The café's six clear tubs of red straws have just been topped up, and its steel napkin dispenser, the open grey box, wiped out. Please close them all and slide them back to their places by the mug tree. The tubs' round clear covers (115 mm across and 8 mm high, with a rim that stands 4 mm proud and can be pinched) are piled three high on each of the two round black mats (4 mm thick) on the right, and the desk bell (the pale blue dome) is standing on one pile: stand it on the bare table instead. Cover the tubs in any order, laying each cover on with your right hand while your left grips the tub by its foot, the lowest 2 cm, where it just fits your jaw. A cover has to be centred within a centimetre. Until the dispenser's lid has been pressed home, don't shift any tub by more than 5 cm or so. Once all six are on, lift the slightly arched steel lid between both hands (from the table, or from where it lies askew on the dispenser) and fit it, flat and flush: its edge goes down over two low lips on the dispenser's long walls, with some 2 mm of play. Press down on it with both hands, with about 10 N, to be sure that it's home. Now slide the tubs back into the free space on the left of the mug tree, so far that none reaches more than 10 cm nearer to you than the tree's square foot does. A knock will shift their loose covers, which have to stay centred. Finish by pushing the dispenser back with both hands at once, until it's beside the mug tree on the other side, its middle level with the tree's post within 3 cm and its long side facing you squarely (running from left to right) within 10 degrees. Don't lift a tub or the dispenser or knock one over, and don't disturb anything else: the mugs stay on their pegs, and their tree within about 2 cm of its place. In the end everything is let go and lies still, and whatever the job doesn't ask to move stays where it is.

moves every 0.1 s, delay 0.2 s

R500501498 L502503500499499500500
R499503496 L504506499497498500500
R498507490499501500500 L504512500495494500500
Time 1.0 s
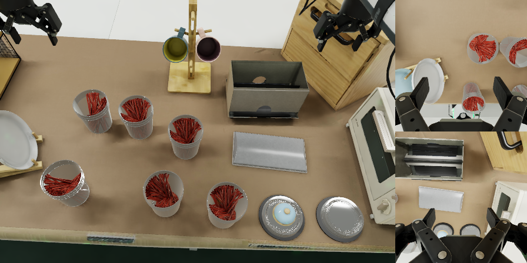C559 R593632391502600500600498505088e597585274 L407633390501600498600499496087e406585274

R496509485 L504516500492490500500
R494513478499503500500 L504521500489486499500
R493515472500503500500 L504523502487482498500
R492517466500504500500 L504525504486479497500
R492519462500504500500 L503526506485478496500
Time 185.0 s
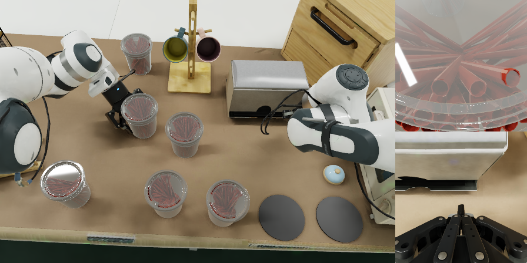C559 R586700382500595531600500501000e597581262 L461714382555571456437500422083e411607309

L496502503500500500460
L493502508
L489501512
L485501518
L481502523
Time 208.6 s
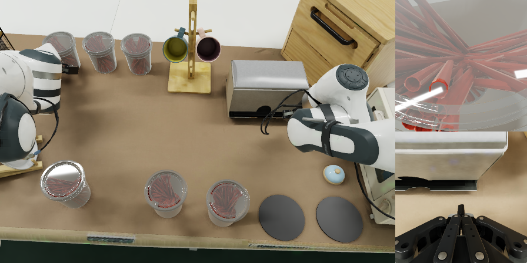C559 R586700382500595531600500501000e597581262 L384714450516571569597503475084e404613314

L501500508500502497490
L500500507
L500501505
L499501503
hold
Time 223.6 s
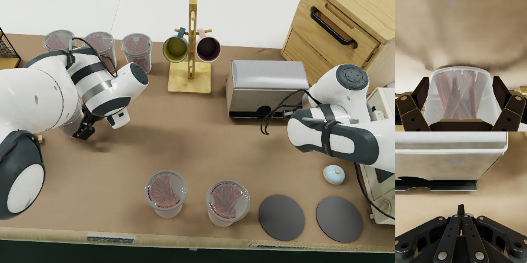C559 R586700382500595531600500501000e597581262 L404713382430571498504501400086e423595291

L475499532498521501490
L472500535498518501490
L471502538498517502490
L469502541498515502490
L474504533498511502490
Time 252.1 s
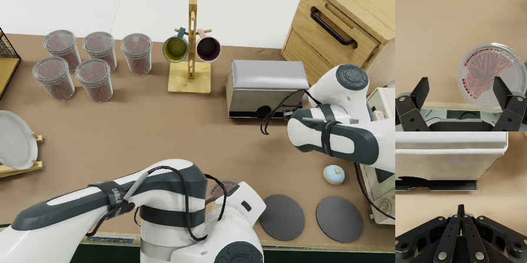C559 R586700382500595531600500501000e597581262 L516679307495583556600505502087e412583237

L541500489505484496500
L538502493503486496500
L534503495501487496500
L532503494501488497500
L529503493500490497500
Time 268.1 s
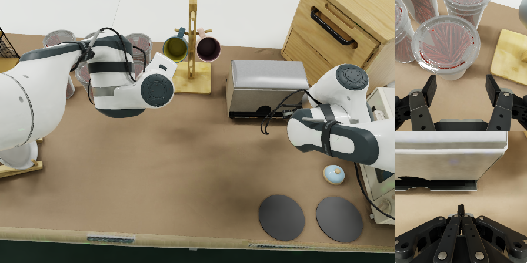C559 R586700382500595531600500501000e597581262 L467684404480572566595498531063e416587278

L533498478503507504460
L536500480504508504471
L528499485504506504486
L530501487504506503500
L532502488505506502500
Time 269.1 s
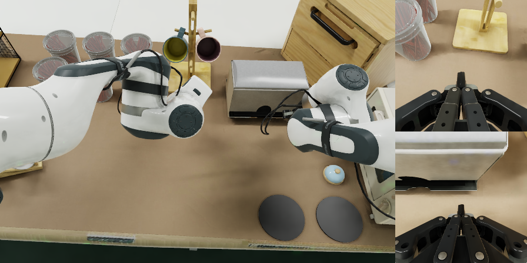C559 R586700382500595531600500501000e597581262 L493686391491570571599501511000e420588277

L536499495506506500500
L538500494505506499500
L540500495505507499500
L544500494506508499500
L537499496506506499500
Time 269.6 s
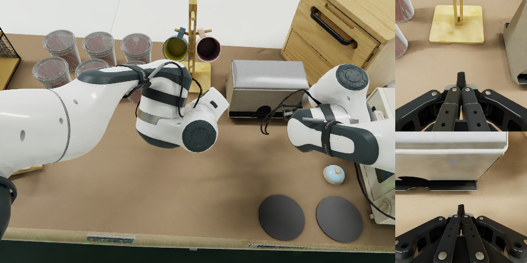C559 R586700382500595531600500501000e597581262 L507689387499569573600502500000e423590280

L539499495505506499500
L541499495505507499500
L546499494506508499500
L538498495506506499500
L536499496505505499500
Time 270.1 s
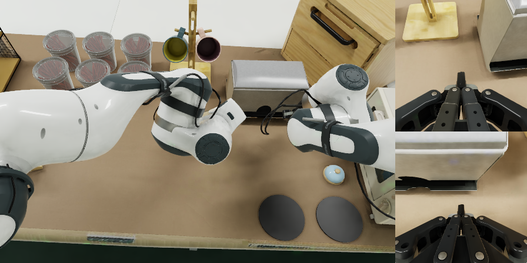C559 R586700382500595531600500501000e597581262 L521692382508567574599502488000e427592284

L535498497505505498500
L526495500505503499500
L525497501505503498500
L523499502505503498500
L520498503505502498500
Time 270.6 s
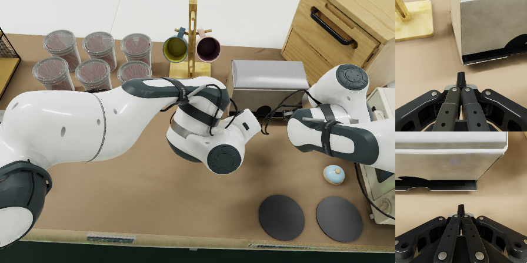C559 R586700382500595531600500501000e597581262 L532695379514566574598501480000e431596288

L518500504505501498500
L516500505505501498500
L514500506505501498500
L510497506505500498500
L508496507504499498500
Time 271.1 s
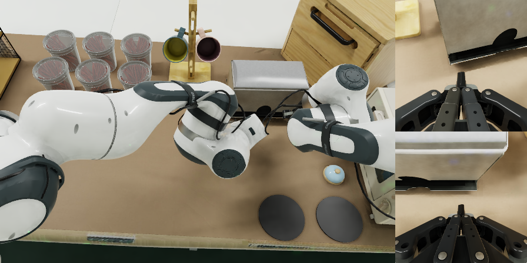C559 R586700382500595531600500501000e597581262 L539698378518565573597502475000e434599291

L507495508504499498500
L506496508505499498500
L505495507505499499500
L504495507505499499500
L503495507505498498500
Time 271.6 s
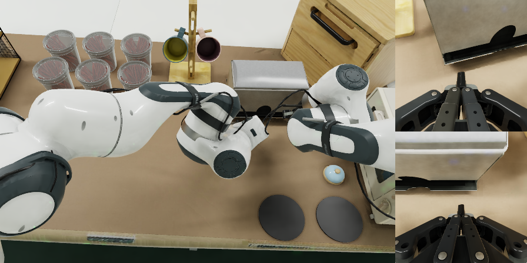C559 R586700382500595531600500501000e597581262 L541701379519565573596501473000e435601293

L502492507505498498500
L502491506505498498500
L502489505505498499500
L502488505505498499500
L502488505505498499500
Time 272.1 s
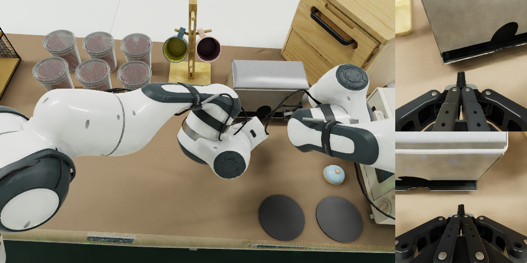C559 R586700382500595531600500501000e597581262 L541703380520565573596501473000e435602295

L502489505504498499500
L502490503504498499500
L501493502503499499500
L499496501
L498498500
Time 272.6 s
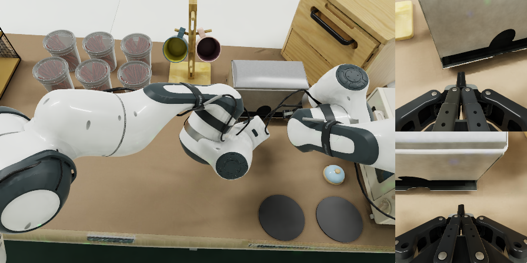C559 R586700382500595531600500501000e597581262 L542701381519563575597501474000e436602294

L497498500
L497498499
L498498499
L498498498
L498499498
L498500498
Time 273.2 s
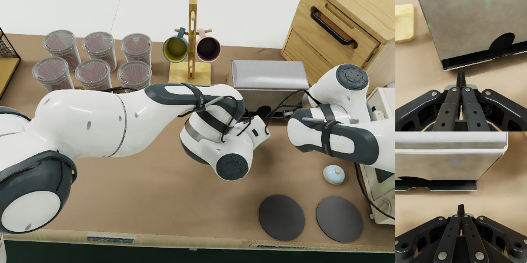C559 R586700382500595531600500501000e597581262 L542700382519562576597501475000e436602294

L498501498
L498501498
L498501498
L499501498
hold
hold
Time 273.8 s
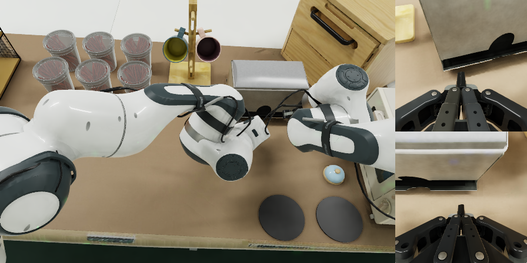C559 R586700382500595531600500501000e597581262 L542700381519562576597501475000e436602294

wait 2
R500500505 L500500505
R500500510 L500500509
R500500518 L500500518
R500502525 L502500526
R500504528 L504500530
R500505529 L508503530
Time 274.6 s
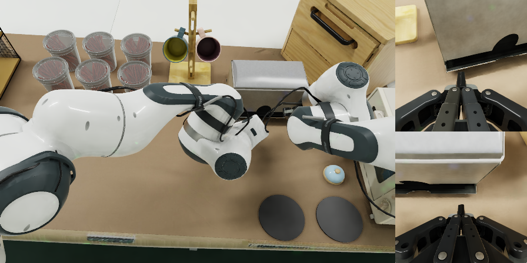C559 R586699385500595532600499501000e596582263 L540700383518561577597502476000e436602294

R500506522 L510506524498503500500
R500505515 L511508517497503500500
R500505509 L511509512497503500500
R500504506 L511508510497503500500
R500503508 L510507512498503500500
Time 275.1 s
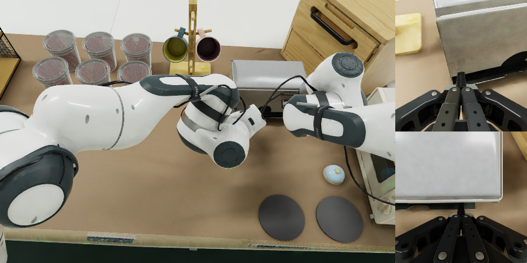C559 R586699392501595532600499500000e594583269 L539698390518560578597501477000e436603296

R500502511 L510506516498502500500
R500503518 L509507522498502500500
R500503523 L509507526497502500500
R500504528 L508508530497502500500
R499504533 L508509533497502500500
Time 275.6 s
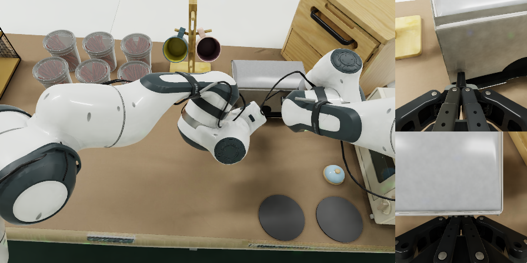C559 R586699395501595532600499500000e593584271 L540698392518560578597501477000e436605297

R499505535500498501500 L507509535497502500500
R498505536 L507509537497501500500
R497505536 L507509537497502500500
R496505535 L507509538497502500500
R495505535 L507509538497503499500
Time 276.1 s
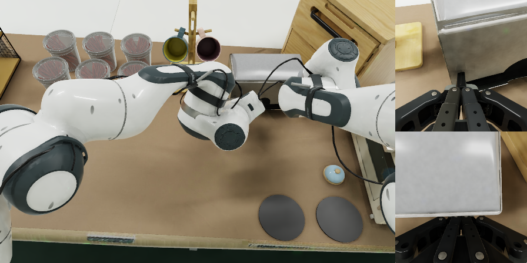C559 R587699404501595532600499501000e590587277 L540698401517560578597502477000e437608301

R495505535499500501500 L506509538498503499500
R494505534 L505509538498503499500
R494505533 L505509538498504500500
R494505528499501502500 L505509534498504500500
R495505524 L506509530498504500500
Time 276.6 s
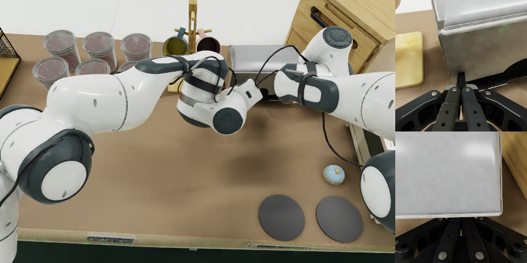C559 R586699415502595532600498501000e588592286 L539698413518561578597502477000e437614307

R495505518 L506509523498503499500
R496504513 L506509517498503499500
R496504509 L506508513498502499500
R496504507 L506508510
R496504505 L505508509
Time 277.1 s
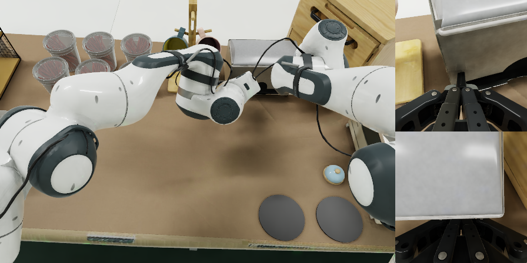C559 R586699421502595532600498500000e586595290 L539698419519561577597502475000e437618310

R497504504 L505508508
R497504504 L505508508
R498503503 L505507507
R499501499 L503505503
R500498495 L501501498
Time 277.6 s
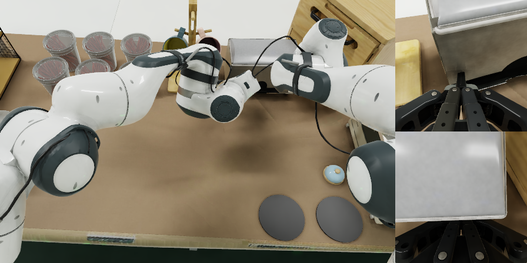C559 R585700422501595532600500499000e587596291 L540699420520562576597501474000e437620311

R501493485 L498495488
R502489477 L495489480
R502477464 L489478468
R502466451 L481468456
R503451441500500499540 L472453447500499501540
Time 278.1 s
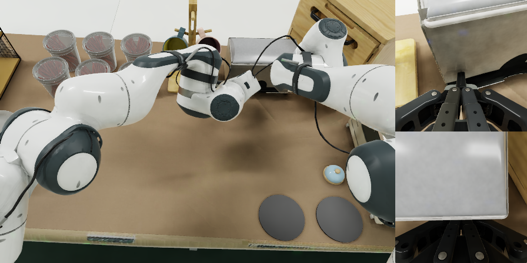C559 R585700422500595531600500499000e587596292 L541701421521562575596500473000e438621312

R504440433499500499540 L463443441500498501540
R505454443499501499540 L465456451500498501540
R505457446499501499540 L461458452500498502540
R506462450499502499540 L461461452499497502540
R505471458499502499540 L464467457499498502540
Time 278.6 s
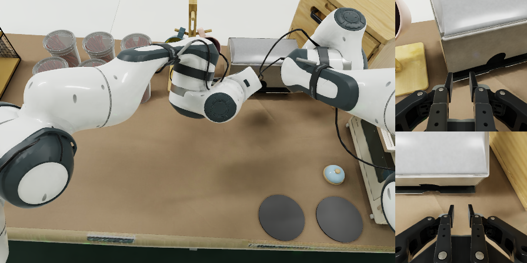C559 R584683410499595532600501501034e591587276 L538684409523561576596499471032e432606302

R505478464499502499534 L468472462500498503537
R505489472500502499521 L473484470500498503525
R505497478500502499508 L479495476500499503514
R504502482 L483502481499499503500
R504503485 L486504485
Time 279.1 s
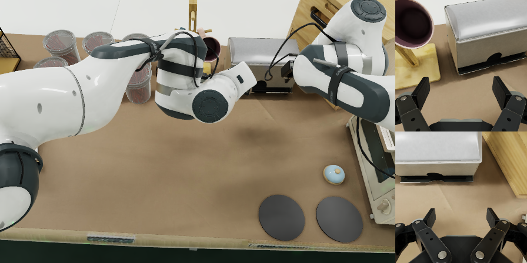C559 R584672401498595532600501501087e595582266 L531672401522561576596499473086e426596291

R503503486 L487504487
R503502487 L488502488
R502501488 L489501489
R502500491 L492500491
R501499495 L495500494
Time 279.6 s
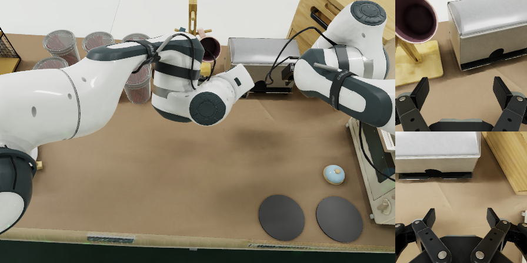C559 R585673399500595531600500500088e596582264 L529673399522562575596500473087e425595289

L497501497
R500500502
R500500504 L501502502
R500501504 L502501502
R500501504 L502501502
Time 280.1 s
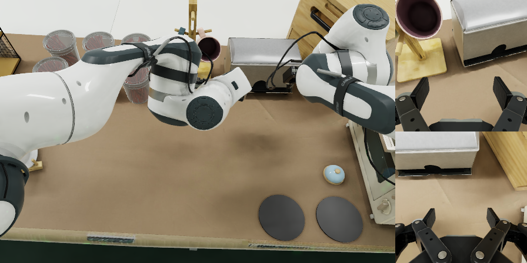C559 R585672396500595531600500499088e597581261 L527672396520562575596501473087e424593286

R500501503 L502501502
R500501503 L502501502
R500501503 L502501502
R500501503 L502501502
R500501503 L502501502
R500501503 L502501502
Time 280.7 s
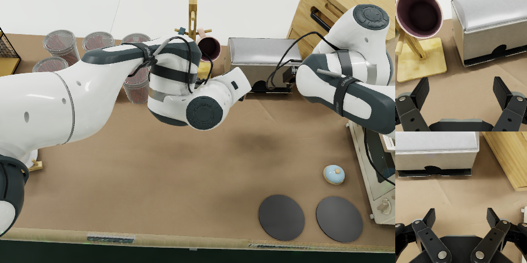C559 R585672397500595532600500499088e597581261 L526672396520563575596501473087e424593286

R500500503 L502500502
R500499502 L502500502
R500499502 L502499502
L502499502
L502499501
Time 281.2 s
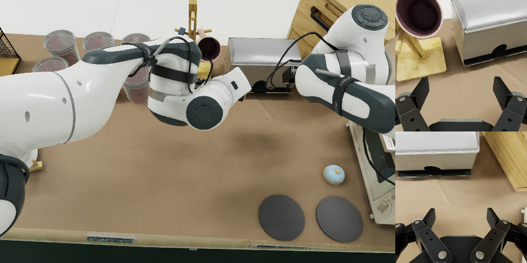C559 R585673397500595532600500499088e597581262 L527673396520563575596501474087e424593287

hold
hold
hold
hold
hold
